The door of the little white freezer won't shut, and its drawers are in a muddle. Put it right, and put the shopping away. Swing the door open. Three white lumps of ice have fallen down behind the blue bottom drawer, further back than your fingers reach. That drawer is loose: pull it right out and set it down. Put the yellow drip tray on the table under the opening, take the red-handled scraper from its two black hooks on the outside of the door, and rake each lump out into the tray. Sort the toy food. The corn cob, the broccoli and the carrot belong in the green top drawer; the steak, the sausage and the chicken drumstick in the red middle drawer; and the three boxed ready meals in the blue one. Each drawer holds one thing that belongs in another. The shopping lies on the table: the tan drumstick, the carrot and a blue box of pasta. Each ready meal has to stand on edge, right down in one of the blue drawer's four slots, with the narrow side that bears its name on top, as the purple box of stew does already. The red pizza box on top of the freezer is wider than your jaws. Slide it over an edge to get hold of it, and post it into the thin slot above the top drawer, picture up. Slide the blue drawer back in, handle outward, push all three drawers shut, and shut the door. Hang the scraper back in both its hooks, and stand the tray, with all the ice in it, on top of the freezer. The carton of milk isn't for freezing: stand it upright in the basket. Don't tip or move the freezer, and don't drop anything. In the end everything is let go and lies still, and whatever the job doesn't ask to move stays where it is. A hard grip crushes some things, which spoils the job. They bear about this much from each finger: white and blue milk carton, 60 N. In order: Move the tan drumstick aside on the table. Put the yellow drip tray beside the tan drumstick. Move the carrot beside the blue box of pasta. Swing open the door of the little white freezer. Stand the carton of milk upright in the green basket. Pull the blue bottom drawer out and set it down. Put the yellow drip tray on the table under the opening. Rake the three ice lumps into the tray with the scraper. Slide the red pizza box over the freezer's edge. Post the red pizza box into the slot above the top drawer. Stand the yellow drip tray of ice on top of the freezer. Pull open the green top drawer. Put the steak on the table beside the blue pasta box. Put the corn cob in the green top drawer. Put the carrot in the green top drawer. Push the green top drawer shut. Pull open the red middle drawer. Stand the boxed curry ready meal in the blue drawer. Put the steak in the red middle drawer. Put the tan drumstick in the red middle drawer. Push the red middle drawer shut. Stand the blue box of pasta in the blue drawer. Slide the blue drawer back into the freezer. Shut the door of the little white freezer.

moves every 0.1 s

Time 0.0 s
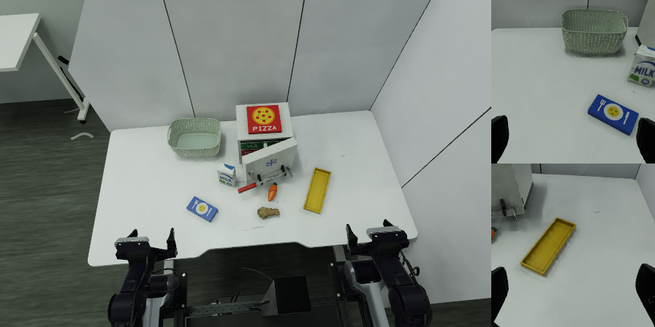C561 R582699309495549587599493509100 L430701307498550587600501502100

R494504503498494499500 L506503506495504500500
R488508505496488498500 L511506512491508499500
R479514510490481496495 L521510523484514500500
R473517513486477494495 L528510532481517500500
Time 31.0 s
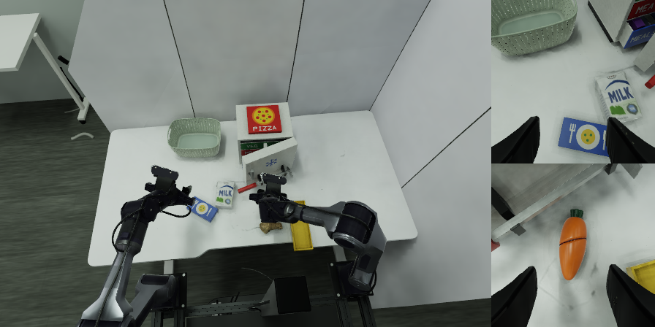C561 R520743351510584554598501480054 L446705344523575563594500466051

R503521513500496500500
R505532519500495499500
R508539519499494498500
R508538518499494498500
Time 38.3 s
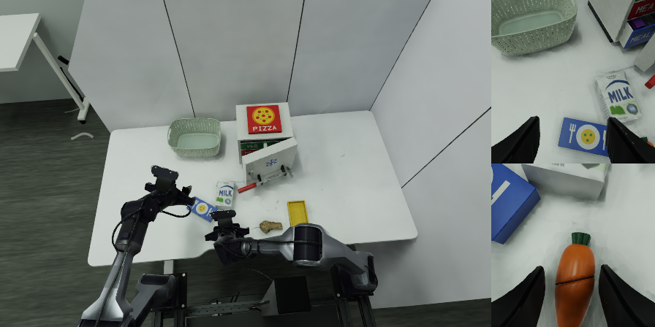C561 R478755326493584554599500513042 L446705344523575563594500466051

R523441524501492501500
R534440536502488500500
R541444542502487499500
R541446543501486500495
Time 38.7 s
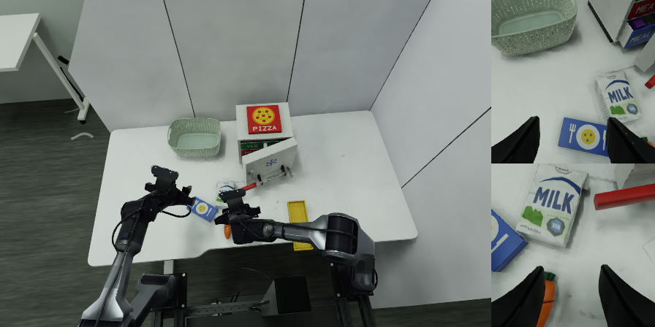C561 R488733337486583554597500525041 L446705344523575563594500466051

R540446542501485500495
R539446540501485500500
R538447539502485500500
R530456532502487500500
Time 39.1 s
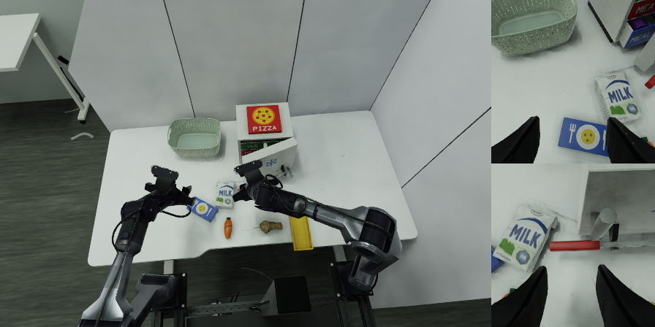C561 R501716351479584551592499539038 L446705344523575563594500466051

R523463527502489501500
R513477516502493501500
R507488508501496501500
R502494503
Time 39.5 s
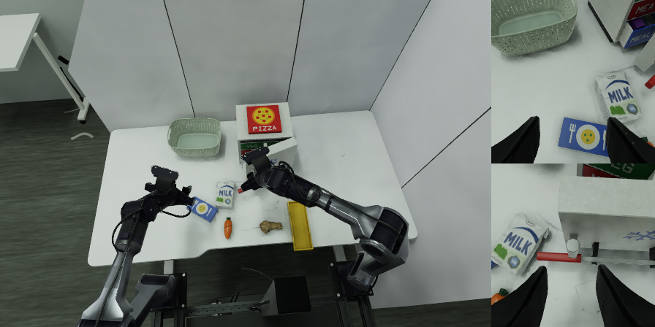C561 R505710355475584549589500546038 L446705344523575563594500466051

R501495503
R501495504
R501494504
R500495503
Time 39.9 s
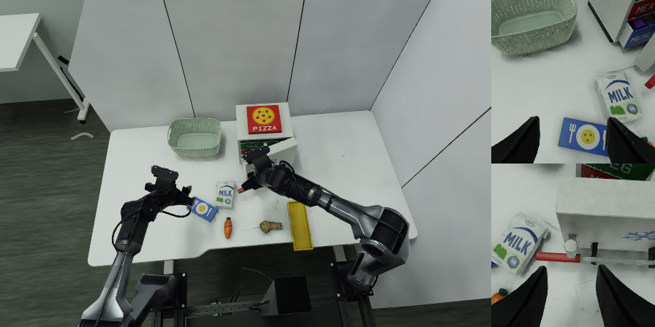C561 R505709356475584549589500546038 L446705344523575563594500466051

R499496502
R499498501
hold
hold
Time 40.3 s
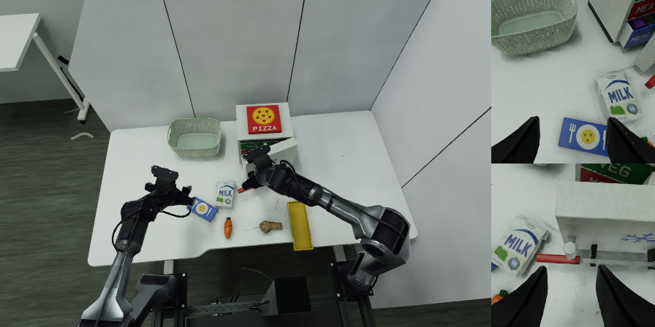C561 R505708356475583550589500546038 L446705344523575563594500466051

hold
hold
hold
hold
R498507505
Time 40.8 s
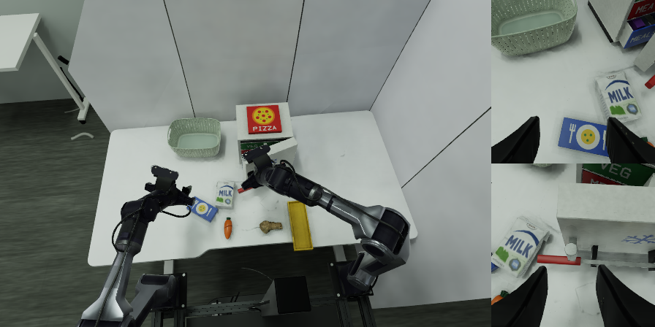C561 R505708356474583550589500546038 L446705344523575563594500466051

R495514509
R493522513
R492528515500500499500
R493527515
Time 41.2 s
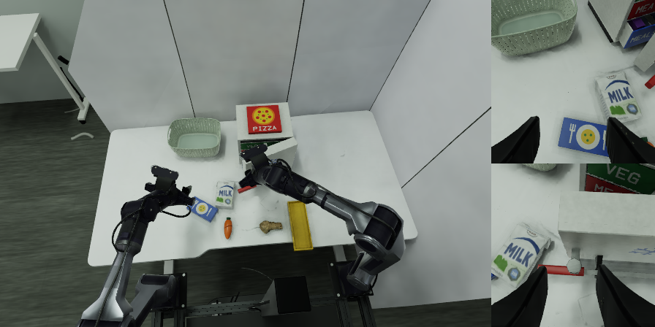C561 R502713360472582550589501546038 L446705344523575563594500466051

R495525513
R498518508
R500512504
R501509502
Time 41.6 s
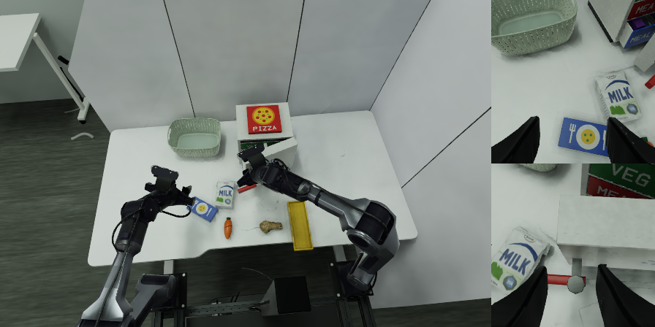C561 R501717362472582550589501546038 L446705344523575563594500466051

R502508501
R502507501
R502504500
R501502500500500500495
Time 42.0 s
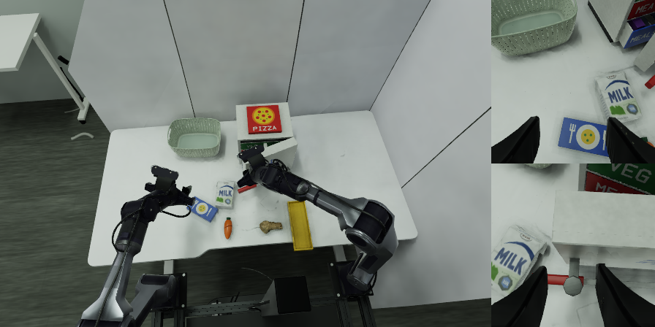C561 R501718363474582550589500546036 L446705344523575563594500466051

R500501500500500500495
R500500500500500501492
R500500500500500500492
R500500500500500500492
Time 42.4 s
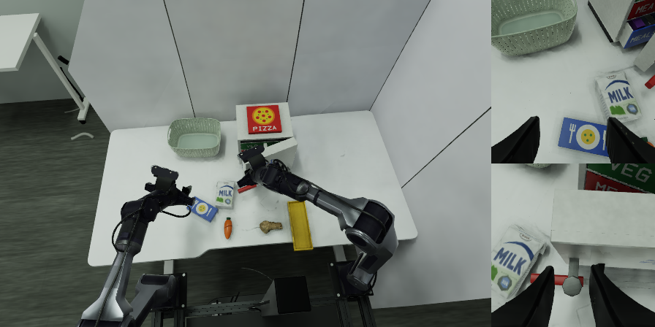C561 R501719363474582550589500546026 L446705344523575563594500466051

R500499500500500500492
R500499499500500500492
R500500499500500500492
R500500500500500500492
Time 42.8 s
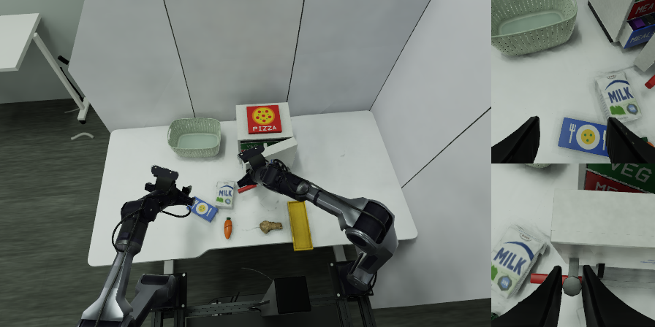C561 R501719363474582550589500546014 L446705344523575563594500466051

R500500500500500500494
R499499499500499500495
R499500499500499500495
R499500499500500500495
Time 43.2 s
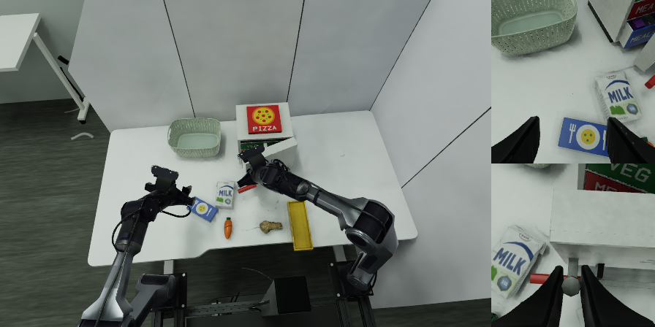C561 R502719363474582550589500546013 L446705344523575563594500466051

R510500489500499500506
R520501478
R534503469500497500500
R541503466500497500500
